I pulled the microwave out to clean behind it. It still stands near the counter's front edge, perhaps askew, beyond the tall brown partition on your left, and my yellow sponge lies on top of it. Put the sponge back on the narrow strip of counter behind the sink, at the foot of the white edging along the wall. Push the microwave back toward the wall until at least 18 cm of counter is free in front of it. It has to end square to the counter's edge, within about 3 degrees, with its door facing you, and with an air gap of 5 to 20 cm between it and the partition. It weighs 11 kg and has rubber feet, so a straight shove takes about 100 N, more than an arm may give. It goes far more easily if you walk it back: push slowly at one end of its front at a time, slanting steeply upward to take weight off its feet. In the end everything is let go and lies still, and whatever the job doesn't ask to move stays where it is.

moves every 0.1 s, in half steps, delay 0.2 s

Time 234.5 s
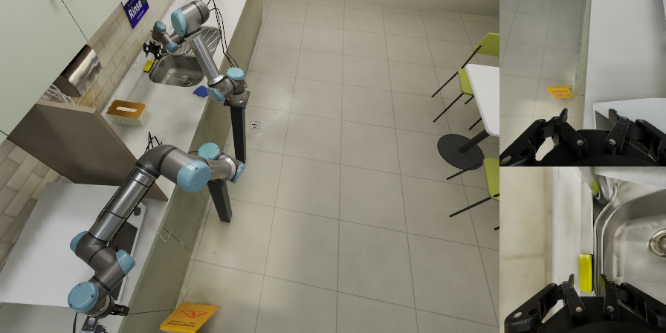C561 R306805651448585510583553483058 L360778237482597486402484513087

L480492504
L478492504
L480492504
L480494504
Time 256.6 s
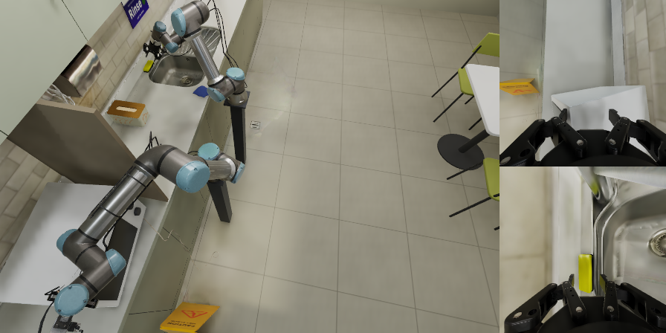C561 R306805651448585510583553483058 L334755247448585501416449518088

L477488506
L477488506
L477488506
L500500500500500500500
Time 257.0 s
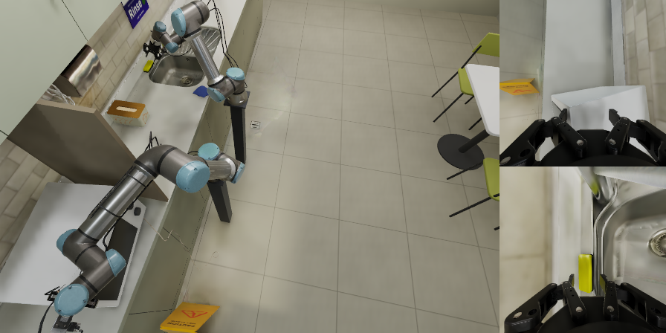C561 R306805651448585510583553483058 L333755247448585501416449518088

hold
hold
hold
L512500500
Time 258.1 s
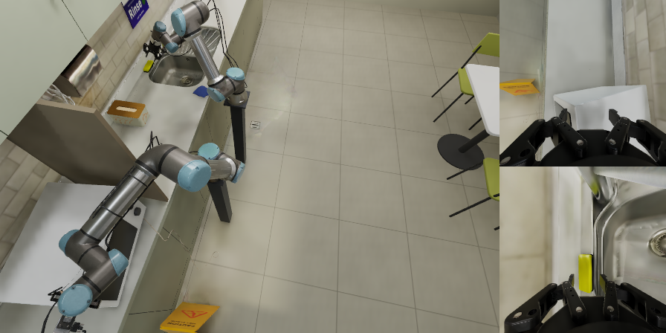C561 R306805651448585510583553483058 L337755247448585501416449518088

L536496499
L540496499
L543496500
L535496500
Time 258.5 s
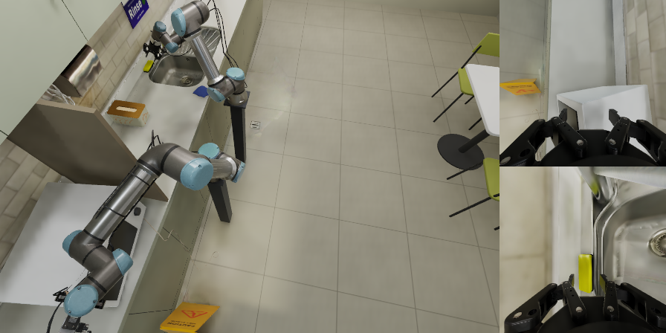C561 R306805651448585510583553483058 L340755247448585501416449518088

L538496499
L540496499
L535498500
L538498499
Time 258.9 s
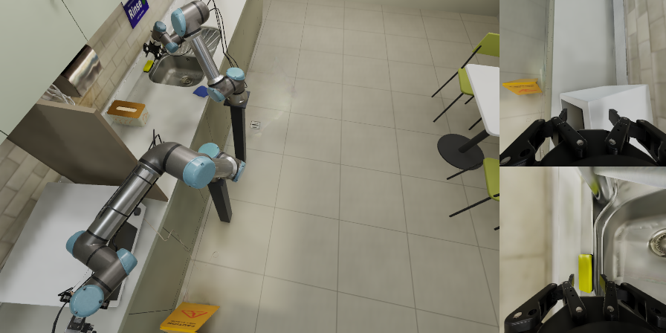C561 R306805651448585510583553483058 L344755247448585501416449518088

L543498500
L536496499
L539496501
L543496500
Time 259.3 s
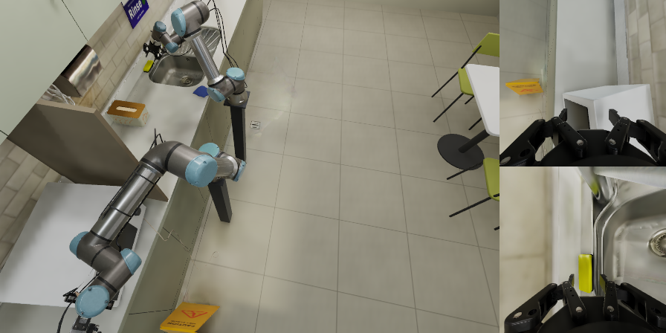C561 R306805651448585510583553483058 L349755246448585501416449518088

L535496500
L539496501
L543496500
L535496500
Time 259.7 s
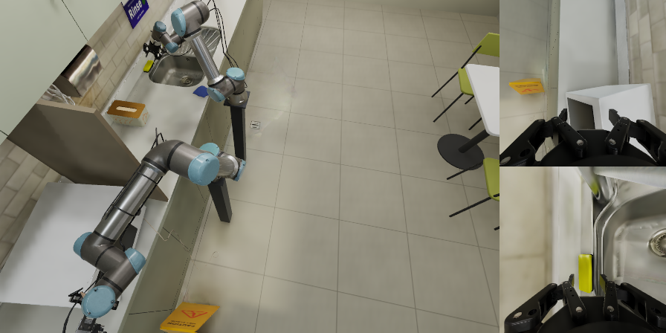C561 R306805651448585510583553483058 L352755246448585501416449518088

L530506499499500496500
L526516495497498494500
L521528494496498491500
L519536490496496487500
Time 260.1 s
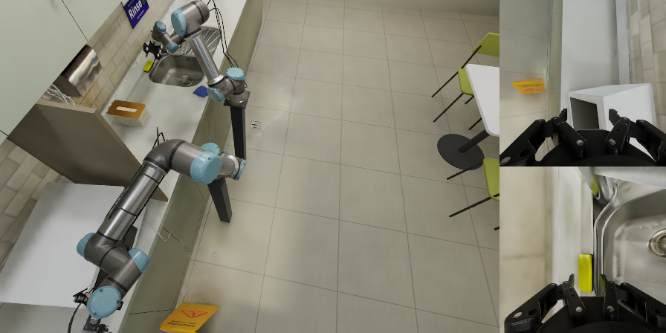C561 R306805651448585510583553483058 L357755246448586501416449518088

L515530491496496489500
L511532492496496487500
L511536492496496487500
L509532492496498489500
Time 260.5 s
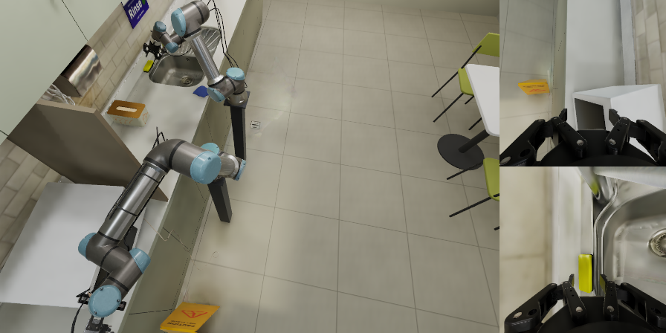C561 R306805651448585510583553483058 L359758245452588499414453518088

L509536492496498489500
L510540490496498487500
L509532492496498491500
L509536492496496489500
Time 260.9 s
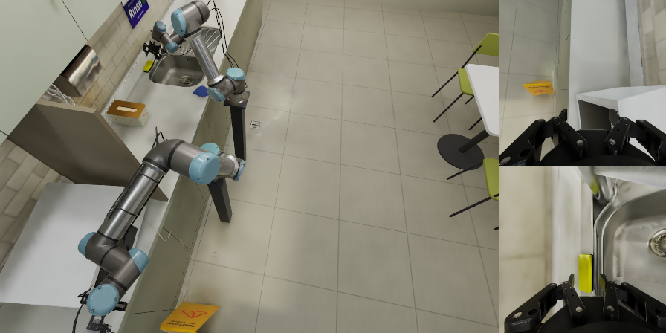C561 R306805651448585510583553483058 L359762244456590497411458518088

L511538492496496487500
L509532494496496491500
L509536492496496489500
L509540492496496487500
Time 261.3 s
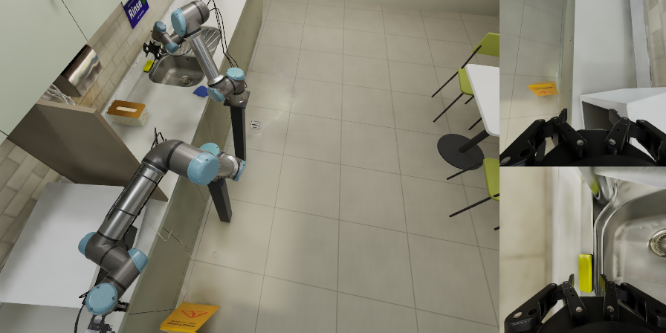C561 R306805651448585510583553483058 L360766243461592494409462518088

L509532492496498489500
L509536492496498489500
L509538492496498489500
L509532492498498490500
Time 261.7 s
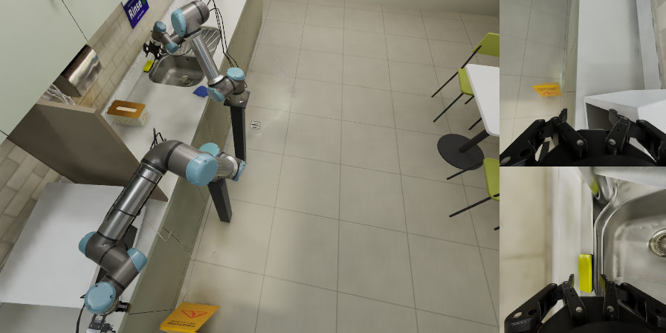C561 R306805651448585510583553483058 L361770242465593492407467517088

L509534492498496488500
L509534492498496488500
L509532492496496489500
L509532494496496489500
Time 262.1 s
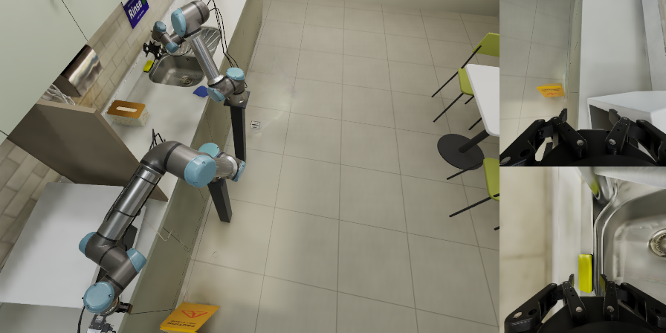C561 R306805651448585510583553483058 L361773241469594490406470517088

L509530494496498491500
L507530495496498491500
L507528495498498490500
L507526495499498492500
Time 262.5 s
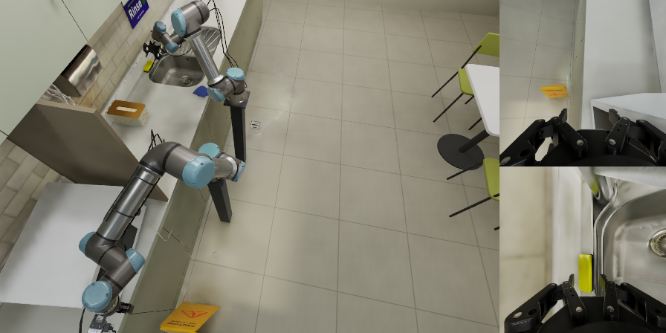C561 R306805651448585510583553483058 L362777240474596488404476516088

L507524495499498492500
L508522497499498492500
L506520497499498494500
L506518497499498494500
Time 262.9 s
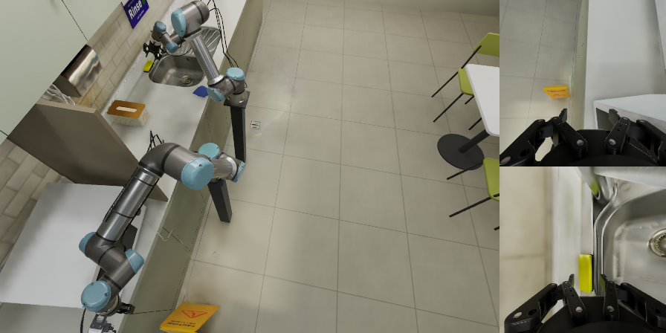C561 R306805651448585510583553483058 L363780239477596487403479515088

L506516497
L506514497499498494500
L504512499
L500510500
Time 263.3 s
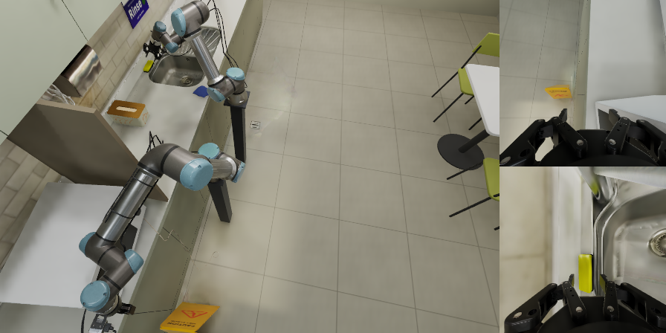C561 R306805651448585510583553483058 L363782239479597486403481515088

L498508500
L496506501
L496506501
L496504501
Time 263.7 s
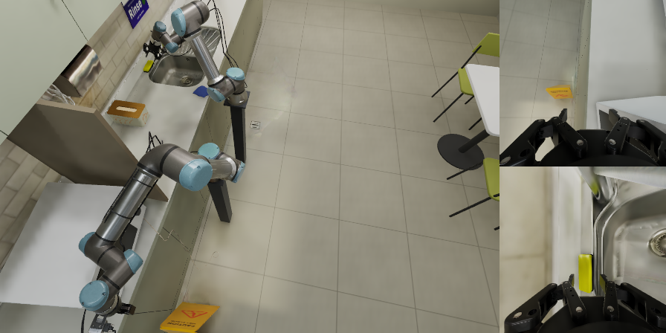C561 R306805651448585510583553483058 L363783238481597485403483515088

L494504501
L494502501
L494502499
L494502499
